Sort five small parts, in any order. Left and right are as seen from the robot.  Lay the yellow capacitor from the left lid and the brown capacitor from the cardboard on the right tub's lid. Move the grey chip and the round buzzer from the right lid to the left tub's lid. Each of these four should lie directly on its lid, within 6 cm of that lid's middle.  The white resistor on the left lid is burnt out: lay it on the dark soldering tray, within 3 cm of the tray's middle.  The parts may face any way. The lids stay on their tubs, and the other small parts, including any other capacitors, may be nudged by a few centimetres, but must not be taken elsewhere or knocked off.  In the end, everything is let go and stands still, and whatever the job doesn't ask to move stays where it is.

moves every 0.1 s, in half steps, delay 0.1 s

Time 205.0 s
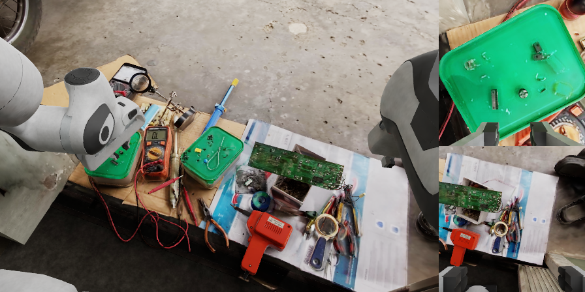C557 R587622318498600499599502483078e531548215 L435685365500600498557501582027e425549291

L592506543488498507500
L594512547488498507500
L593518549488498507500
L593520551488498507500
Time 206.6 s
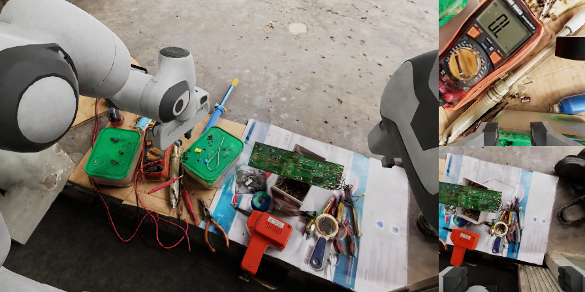C557 R587622318498600499599502483078e531548215 L474691378498599483560515579027e438561308

L507536519503496508500
L505538519503498508500
L505538519505498507500
L503536520505498507500
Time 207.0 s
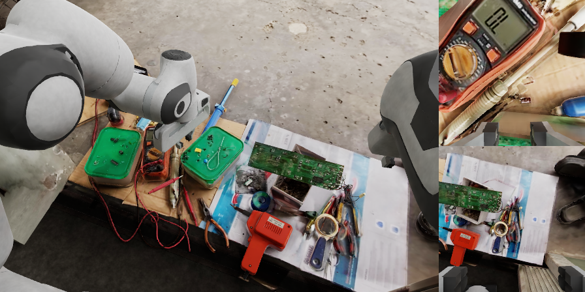C557 R587622318498600499599502483078e531548215 L475694378498598482560516579027e439562310

L503532520505498507500
L503528520505498507500
L503524520505498507500
L503522520505498507500
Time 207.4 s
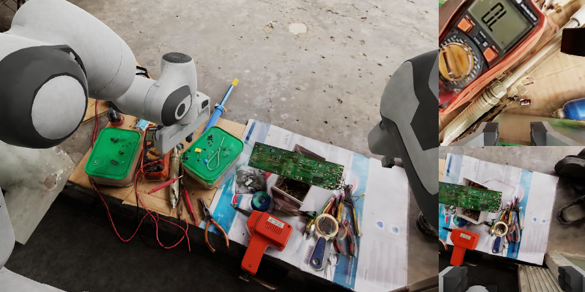C557 R587622318498600499599502483078e531548215 L475695378498598482560516579027e439563311

L503520520505498507500
L503520520505498507500
L504520518504496505500
L502516512
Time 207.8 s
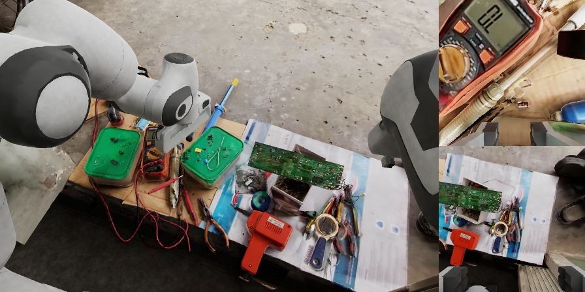C557 R587622318498600499599502483078e531548215 L475696380496599484559516579027e440564312

L500510506
L499502503
L498496501
L498492501
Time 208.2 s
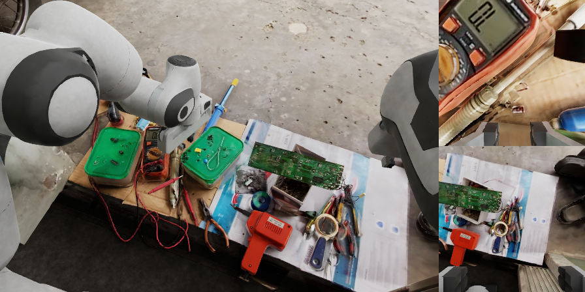C557 R587622318498600499599502483078e531548215 L475698381495599484558516580027e441566313

L499494498
L499494496
L498494494
L498494494
L498494494
L498494494
L498496494
L498496494
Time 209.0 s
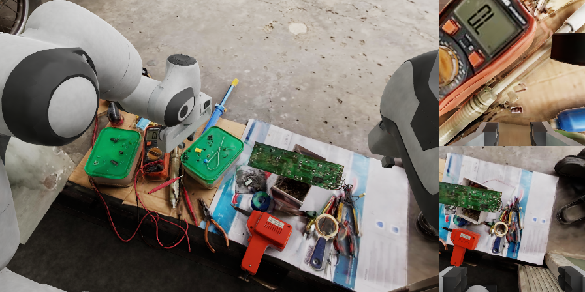C557 R587622318498600499599502483078e531548215 L475698381495599485558515580027e441565313

L498498494
L498498494
L498500494
hold
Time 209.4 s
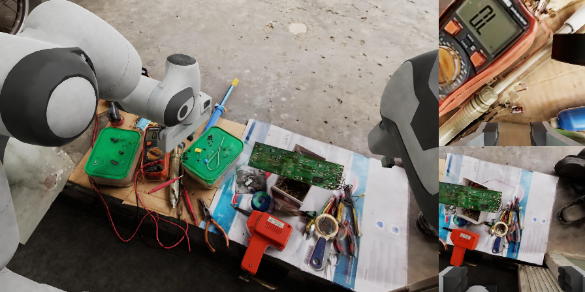C557 R587622318498600499599502483078e531548215 L475698381495599484558515580027e441565313

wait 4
L503512503
L505524507498502501500
L505536507
L505546507497504499500
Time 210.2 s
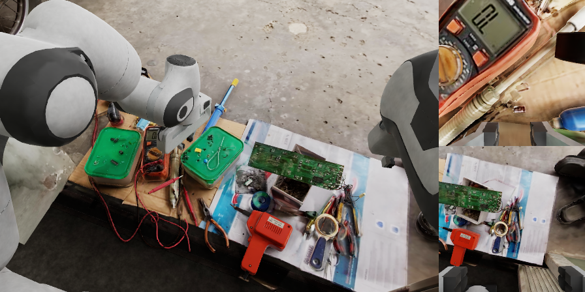C557 R587622318498600499599502483078e531548215 L475698380495599484558516580027e441565313

L505554509
L507556512
L508546516
L508542521
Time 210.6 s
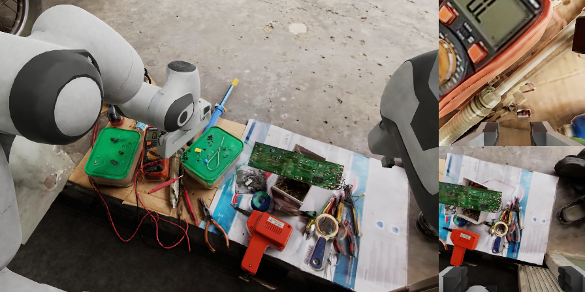C557 R587622318498600499599502483078e531548215 L474703379495598482558518580027e441567315

L508538523
L508534523
L508536521
L507536519
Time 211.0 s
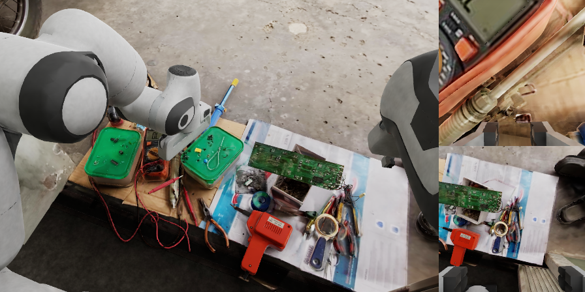C557 R587622318498600499599502483078e531548215 L475706379495598482558517580027e442569317

L505532519
L504530518
L503528514
L504524516
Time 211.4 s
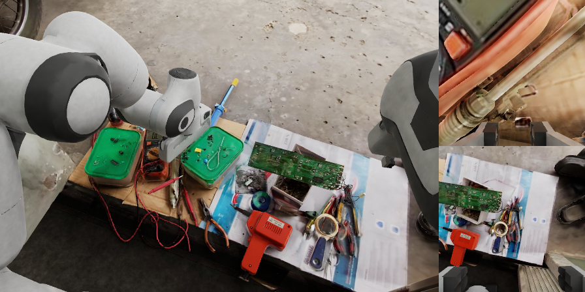C557 R587622318498600499599502483078e531548215 L475708378495598482558518580027e442570317

L504522516
L504520516
L504520516
L504518516
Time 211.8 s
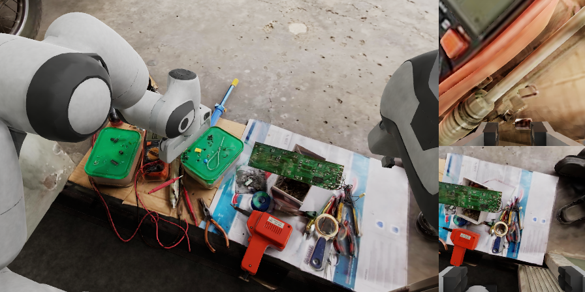C557 R587622318498600499599502483078e531548215 L475708379495598482558517580027e442571318

L503518514
L502514512
L502508510
L502502506
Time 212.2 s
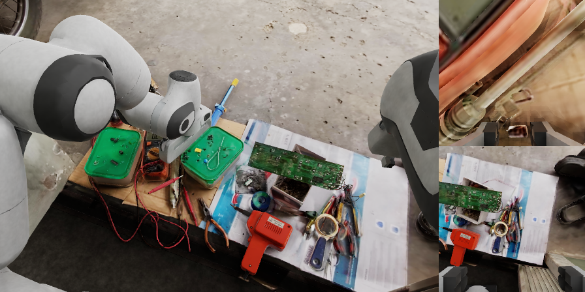C557 R587622318498600499599502483078e531548215 L475711380495598483559516579027e443572319

hold
hold
hold
L499498496
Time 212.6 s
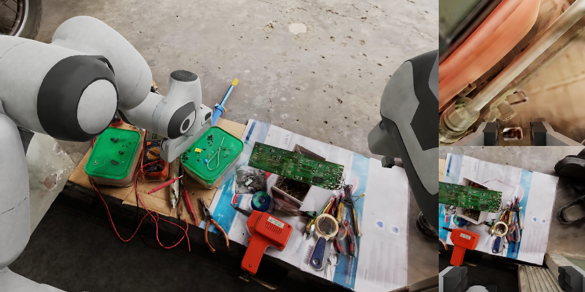C557 R587622318498600499599502483078e531548215 L475711381495599483560516579027e443573319

L499498496
L499498496
L499498496
L499498496
L499498496
L499498496500498500495
L499498496500498500495
L499498496500498500494
L499498496500500500494
L499498496500500500495
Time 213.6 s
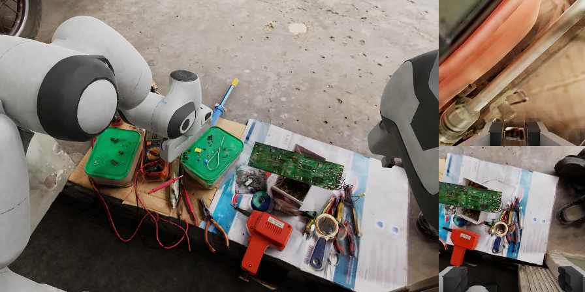C557 R587622318498600499599502483078e531548215 L475711381495599483560516579015e443573319

L499498496500500500495
L499498498500500500495
L499498498500500500495
L499498498500500500507
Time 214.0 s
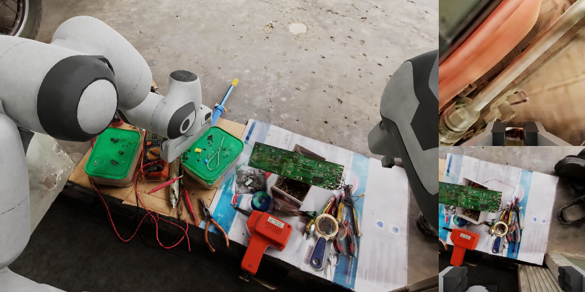C557 R587622318498600499599502483078e531548215 L475711381495598483560516579015e443573319

hold
hold
hold
hold
hold
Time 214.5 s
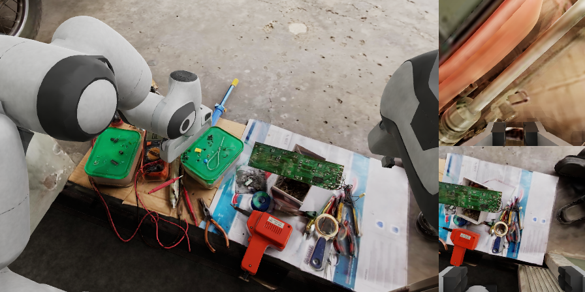C557 R587622318498600499599502483078e531548215 L475711380495598483560516579015e443573319

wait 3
L501480502
L501460502
L500422500
L499390496
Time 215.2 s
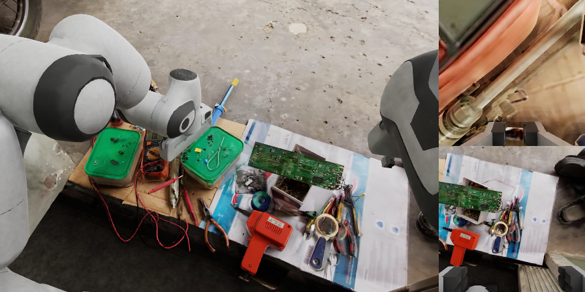C557 R587622318498600499599502483078e531548215 L475707381496599484560515579015e442570317

L504366492
L509354488
L537384480502492495500
L564420472507486491500
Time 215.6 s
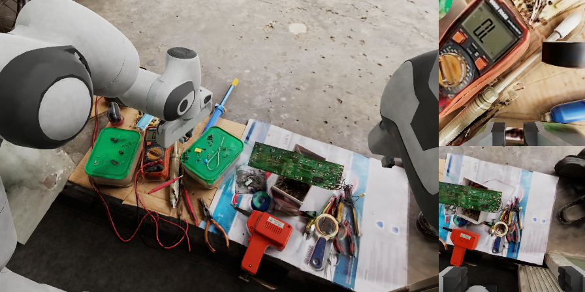C557 R587622318498600499599502483078e531548215 L476688382495599486560514579015e440562309

L573458467509482488500
L583492465510480488500
L581510472512478487500
L571518478512480487500
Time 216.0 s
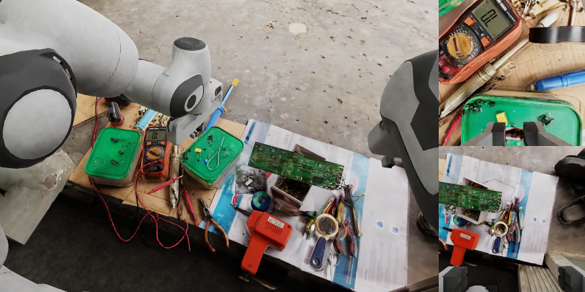C557 R587622318498600499599502483078e531548215 L487682378500600492555506583015e441558303

L555528486509484490500
L540536492505488492500
L529540498502490493500
L522536502500490496500
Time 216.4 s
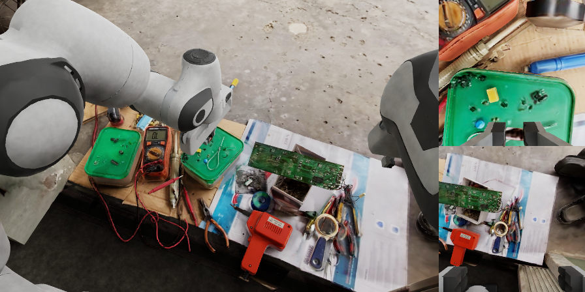C557 R587622318498600499599502483078e531548215 L493685375503600497552501586015e443558302

L517536506499492496500
L515534507499494496500
L514532508499494496500
L514532510499494496500
